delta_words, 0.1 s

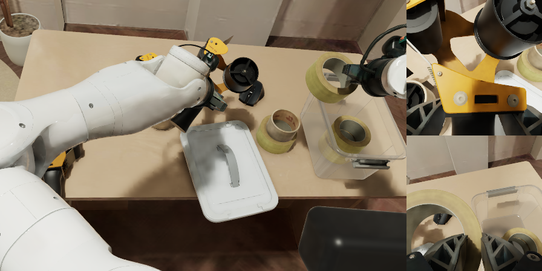R 448 544 590, 0 74 67, 99 8 -8, 17. L 114 656 585, 33 76 56, 84 4 -54, 46. Camera 853, 14 81 57, 99 -17 0

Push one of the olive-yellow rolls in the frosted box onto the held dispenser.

R left 31 up 9 away 5 tipaway 2 ccw 4 close 17 L right 0 close 45
